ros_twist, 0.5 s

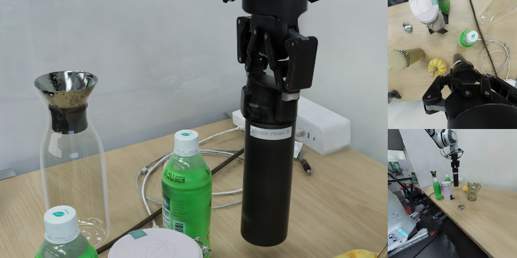R 604 111 243, -1 -3 -100, 21 98 -3, 66. Camera 193 -328 489, 51 75 -42, 83 -56 0

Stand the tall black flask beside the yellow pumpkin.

twist: {linear: {x: -0.023, y: -0.002, z: -0.017}, angular: {x: -0.01, y: 0.01, z: 0.00}}
gripper: {position: 0.026}
